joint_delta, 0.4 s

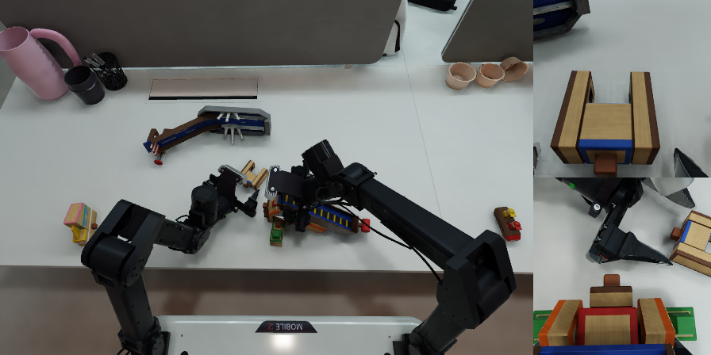R joints 35 101 77 -36 -26 -41, 318 0 116, 9 61 -78, 99 -14 0, 67. L joints -22 111 36 52 10 6, 411 108 25, 76 -49 -43, -55 -84 0, 85. Camera 2 7 865, 46 4 -89, 1 -100 -4

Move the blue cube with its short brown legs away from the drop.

R500500500500500500459 L494528528501492494500
